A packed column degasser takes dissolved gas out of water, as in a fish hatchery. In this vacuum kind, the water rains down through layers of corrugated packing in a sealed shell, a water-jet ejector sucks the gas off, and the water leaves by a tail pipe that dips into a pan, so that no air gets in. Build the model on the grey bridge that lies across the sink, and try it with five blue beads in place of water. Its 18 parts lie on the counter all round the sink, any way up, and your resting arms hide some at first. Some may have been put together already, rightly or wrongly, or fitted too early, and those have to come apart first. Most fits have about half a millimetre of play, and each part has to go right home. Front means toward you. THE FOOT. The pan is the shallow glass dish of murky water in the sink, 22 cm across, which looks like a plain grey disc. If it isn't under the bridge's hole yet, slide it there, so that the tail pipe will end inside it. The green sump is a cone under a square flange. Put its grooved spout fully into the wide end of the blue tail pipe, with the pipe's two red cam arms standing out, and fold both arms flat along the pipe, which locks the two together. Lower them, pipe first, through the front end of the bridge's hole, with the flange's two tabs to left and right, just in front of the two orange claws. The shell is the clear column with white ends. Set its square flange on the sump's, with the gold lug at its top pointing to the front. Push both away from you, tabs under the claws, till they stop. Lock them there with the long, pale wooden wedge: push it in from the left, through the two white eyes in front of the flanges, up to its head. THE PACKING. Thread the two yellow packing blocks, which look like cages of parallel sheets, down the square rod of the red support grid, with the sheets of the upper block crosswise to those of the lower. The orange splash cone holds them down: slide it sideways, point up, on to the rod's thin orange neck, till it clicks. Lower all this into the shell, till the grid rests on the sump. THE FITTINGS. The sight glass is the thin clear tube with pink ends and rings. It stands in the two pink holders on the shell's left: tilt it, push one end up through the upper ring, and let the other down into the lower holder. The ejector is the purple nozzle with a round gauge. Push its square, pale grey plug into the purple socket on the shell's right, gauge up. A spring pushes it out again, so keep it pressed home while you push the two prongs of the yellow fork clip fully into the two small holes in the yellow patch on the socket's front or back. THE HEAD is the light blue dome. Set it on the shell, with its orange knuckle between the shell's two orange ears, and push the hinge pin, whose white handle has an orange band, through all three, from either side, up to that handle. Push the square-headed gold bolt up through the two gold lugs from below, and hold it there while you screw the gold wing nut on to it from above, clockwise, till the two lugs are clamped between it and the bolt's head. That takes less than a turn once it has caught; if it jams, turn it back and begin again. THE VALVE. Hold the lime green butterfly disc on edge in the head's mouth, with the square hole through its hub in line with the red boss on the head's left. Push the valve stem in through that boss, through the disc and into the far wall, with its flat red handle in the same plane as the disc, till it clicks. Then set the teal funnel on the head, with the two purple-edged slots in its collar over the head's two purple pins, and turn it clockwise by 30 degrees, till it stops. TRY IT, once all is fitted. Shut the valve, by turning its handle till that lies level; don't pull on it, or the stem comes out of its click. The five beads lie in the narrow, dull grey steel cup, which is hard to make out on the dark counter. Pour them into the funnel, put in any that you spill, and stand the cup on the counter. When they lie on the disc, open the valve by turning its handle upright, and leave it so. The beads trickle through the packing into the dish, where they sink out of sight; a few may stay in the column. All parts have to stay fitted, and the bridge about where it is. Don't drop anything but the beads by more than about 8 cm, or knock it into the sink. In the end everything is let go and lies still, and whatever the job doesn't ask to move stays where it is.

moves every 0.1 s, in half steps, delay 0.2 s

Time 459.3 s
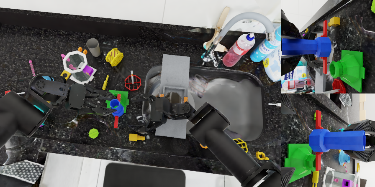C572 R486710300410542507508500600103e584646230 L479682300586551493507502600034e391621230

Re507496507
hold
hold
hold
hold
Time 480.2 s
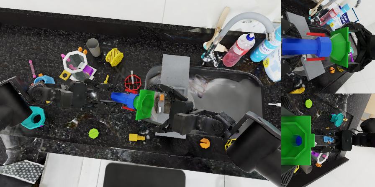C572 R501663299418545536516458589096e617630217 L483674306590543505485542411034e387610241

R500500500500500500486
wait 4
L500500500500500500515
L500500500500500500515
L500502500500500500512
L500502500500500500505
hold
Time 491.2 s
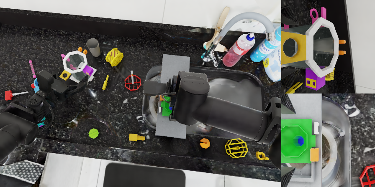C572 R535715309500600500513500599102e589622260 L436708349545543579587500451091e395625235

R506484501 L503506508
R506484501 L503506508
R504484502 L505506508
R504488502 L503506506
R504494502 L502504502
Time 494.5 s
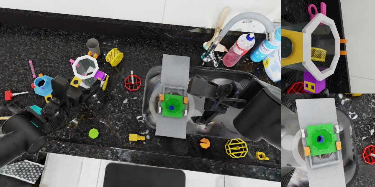C572 R554696304471595514528494596102e621618233 L453699339540543581590500456078e390620232

R537474486506510517500 L549488465500494500490
R557470488508514517500 L567486453e508516479
R537484490505508512500 L549490469500498498490e508516481
R541484490505508512500 L545490473
R541476486506510517500 L555488470502494498490
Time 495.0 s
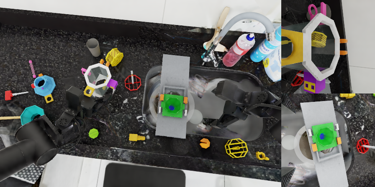C572 R563689302459589522536493593102e631610218 L465697330538543582591500458078e390621229

R561474485506514515500 L572486462502494496490
R543488487503508510500 L553494470
R543488487503508510500 L554492476500496498490
R543478487506510515500 L560492477500494500490
R561476485508512515500 L583486471502496496490
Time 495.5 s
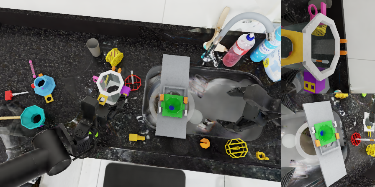C572 R571682299449581530544494590102e637597208 L476696323534543584593500463078e394626226

R543490485503508510500 L555488484
R542492481501508508500 L557490486502496496490
R540480484504510516500 L563492487502492500490
R558478482506510515500 L584488481500492496490
R542492483503508510500 L559488490502496496490
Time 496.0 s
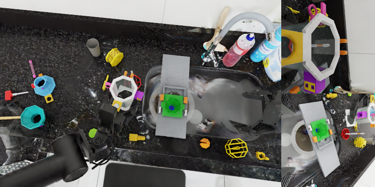C572 R580675298441571539551495586102e639581205 L489696317529544585595501467078e401634224

R540492484501508510500e499466506 L560488496502494496490e551538486
R542480483504510516500 L564496497502492500490e567544487
R554480480506510515500 L584494493500490496490
R536492482503506510500 L556496496500494498490
R519504490 L561492502502494496490
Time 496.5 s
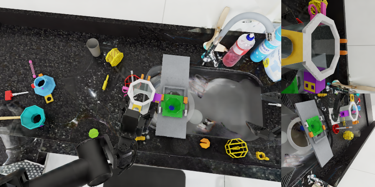C572 R591667295435559548558498581102e639571205 L504695314524544587596501474078e414644222

R504504496 L565498503502490500490
R502504498 L586498497502492498490
R502504498 L562494501502496496490
R502504498 L557494502502494498490
R502504498 L557496504502492500490
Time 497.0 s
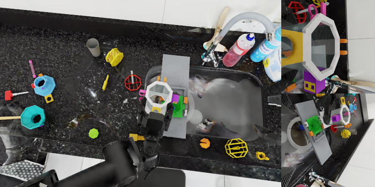C572 R594667294434557549559499580102e639570205 L519696313518544588598500480078e431651222

L568494499500494496490
L553494502500494498490
L540494502
L530502503
L520508502502498498490
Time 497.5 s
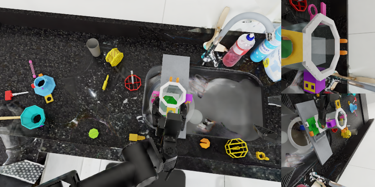C572 R594667293434557549560499580102e639570205 L531697313513544589599500486078e444653222

L514508502
L516506502e512500521
L514506502e509498525
L513504507504500500490
L511506505
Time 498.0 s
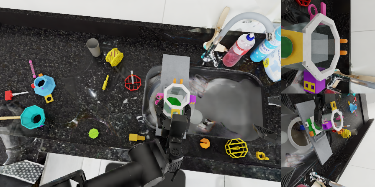C572 R594667293434557549560499580102e639570205 L534700312512544589599499487078e448654223

L512502501
L510494503e506498515
L506494503e502498516
L503494506
L500496504
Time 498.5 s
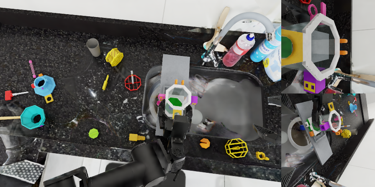C572 R594667293434557549560499580102e639570205 L536702312512544589599499487078e450654226

L502496502
L502496502
L502496502
L502496502
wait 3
L500502500
hold
L500506500
L500508500
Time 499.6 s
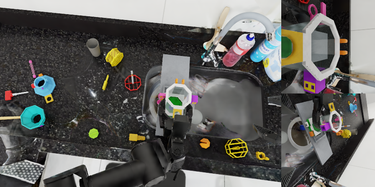C572 R594667293434557549560499580102e639570205 L536701313512543590599499487078e450653227

L500508500e500498518
L502508500e498498520
L500508502
L500510500
L500512498
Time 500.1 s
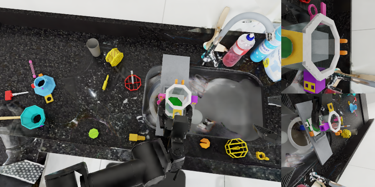C572 R594667293434557549560499580102e639570205 L536703313512543590599499488078e450653229

L500510500
L500506500e499498512
Le499498512
hold
hold
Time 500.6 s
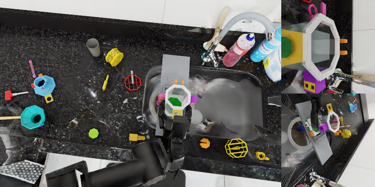C572 R594667293434557549560499580102e639570205 L536704313512543590599499488078e450653230

hold
L500502502
L501502508
L501502512
L501502512
L501502512
L501502512e504496522
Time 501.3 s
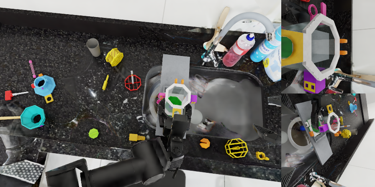C572 R594667293434557549560499580102e639570205 L536704314512542590599499487078e450653231

L501502512e503496524
L500500500
L500500500
hold
hold
